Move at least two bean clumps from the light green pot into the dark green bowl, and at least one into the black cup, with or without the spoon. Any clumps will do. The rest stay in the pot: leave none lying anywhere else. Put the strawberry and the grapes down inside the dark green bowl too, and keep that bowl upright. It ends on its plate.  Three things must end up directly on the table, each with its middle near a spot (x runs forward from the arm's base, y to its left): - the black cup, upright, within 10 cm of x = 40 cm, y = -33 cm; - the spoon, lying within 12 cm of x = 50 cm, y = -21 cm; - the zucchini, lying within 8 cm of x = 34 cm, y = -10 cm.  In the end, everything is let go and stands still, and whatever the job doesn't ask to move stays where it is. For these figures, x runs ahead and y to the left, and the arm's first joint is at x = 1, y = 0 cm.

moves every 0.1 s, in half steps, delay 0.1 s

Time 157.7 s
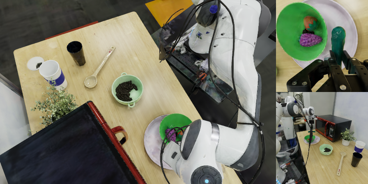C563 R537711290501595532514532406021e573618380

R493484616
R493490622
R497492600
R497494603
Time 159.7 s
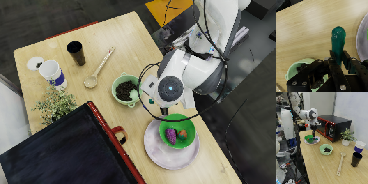C563 R524710351504594534513533407021e575584416

R497500592493494504490
R494500603493494504490
R498500585494494503490
R498500588494494503490
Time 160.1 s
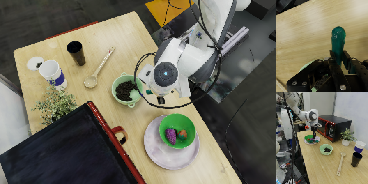C563 R521710361504594533513533406021e575581422

R497500589494494506490
R495502599494494506490
R499502581494494506490
R501500582494494503490
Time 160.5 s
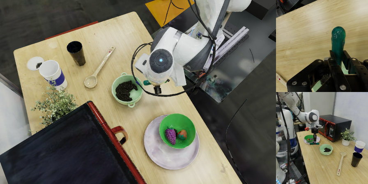C563 R518710374503594534513533407021e576579430

R500500586494494503490
R495502596493494504490
R499502578493494504490
R499504581493494504490
